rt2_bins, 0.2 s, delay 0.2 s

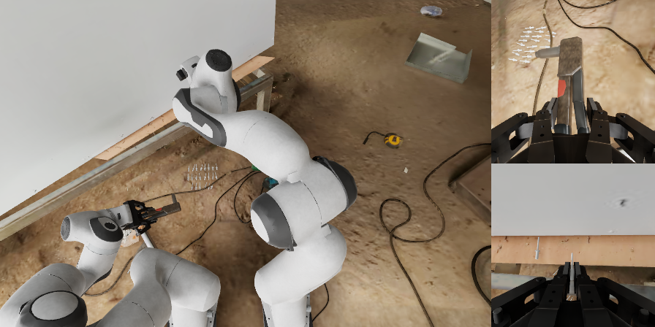R 587 130 420, 39 33 -86, 64 -77 -1, 5. L 287 329 117, 40 -52 -75, -91 -28 -29, 35. Camera -176 -9 1205, 53 -3 -85, -6 -100 0

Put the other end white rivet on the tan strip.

0 133 132 124 128 128 128 255 135 114 122 128 127 119 255
